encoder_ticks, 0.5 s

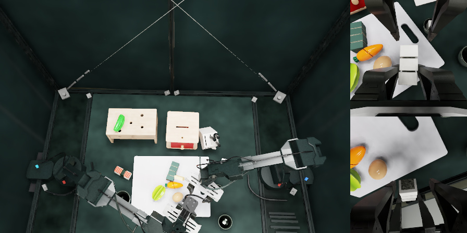R joints 7 -3 23 18 61 125, -110 -111 103, -28 17 -95, -56 -83 1, 52. L joints -29 40 -31 40 83 -95, -159 -70 89, 55 -33 -77, -53 -85 -2, 30. Camera -293 -18 1300, 41 1 -91, 2 -100 0
2123,2017,2309,2252,2743,3472,52,1715,2505,1696,2502,2990,973,30

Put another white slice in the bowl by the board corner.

2144,2045,2278,2250,2728,3492,53,1715,2505,1696,2503,2990,973,18
